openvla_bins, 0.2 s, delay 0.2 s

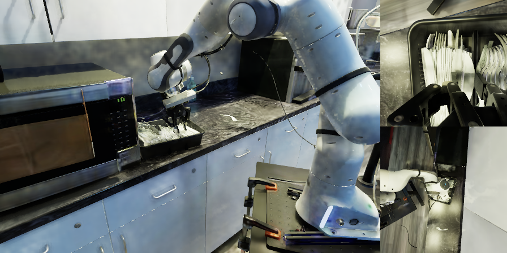R -41 13 1049, 25 89 38, -88 37 -29, 30. Camera 502, -1 -92 -40

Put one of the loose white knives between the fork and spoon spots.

128 128 128 128 128 128 86
